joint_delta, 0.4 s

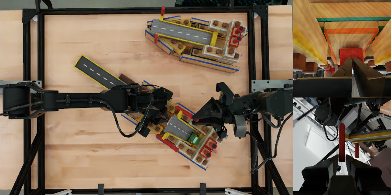R joints 4 48 22 30 -12 -43, -52 -136 283, -26 96 6, -70 -14 -70, 13. L joints 2 120 80 -7 24 -156, -68 -72 84, -41 -63 -66, 84 -54 0, 0. Camera -3 -2 851, 2 0 -100, -1 -100 0

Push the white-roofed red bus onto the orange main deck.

R569418481433568501487 L480547574483491485501
